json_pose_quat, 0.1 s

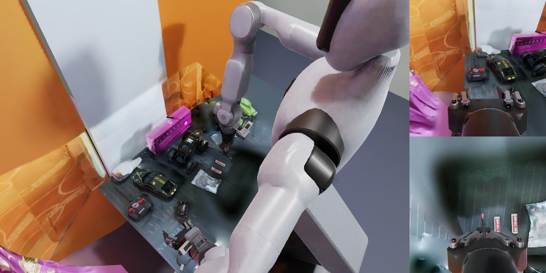R 329 -122 40, 0 0 -100, 4 100 0, 3. L 304 327 172, 79 -22 -58, -26 -96 0, 59. Camera -11 598 1203, 33 -52 -79, -84 -54 0
{"right": {"position": [0.329, -0.122, 0.040], "rotation": [0.002, -0.022, -1.000, 0.002], "gripper": 0.003}, "left": {"position": [0.304, 0.327, 0.172], "rotation": [0.063, 0.881, -0.117, 0.455], "gripper": 0.059}}

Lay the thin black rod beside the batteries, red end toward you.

{"right": {"position": [0.330, -0.118, 0.020], "rotation": [-0.001, 0.003, -1.000, 0.001], "gripper": 0.000}, "left": {"rotation": [0.062, 0.881, -0.117, 0.455], "gripper": 0.060}}
